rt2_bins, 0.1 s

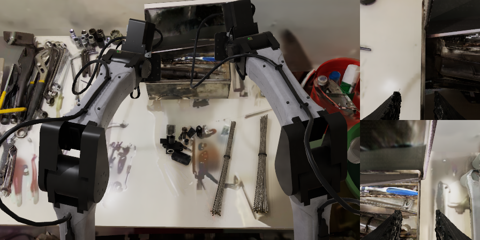R 585 -106 139, 67 1 -74, 0 -100 -1, 33. L 548 128 94, 57 2 -82, 0 -100 -2, 33. Camera -6 11 855, 46 2 -89, 0 -100 -3

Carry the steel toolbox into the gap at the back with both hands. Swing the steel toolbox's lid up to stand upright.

0 120 128 137 128 128 128 163 119 128 138 128 128 128 164
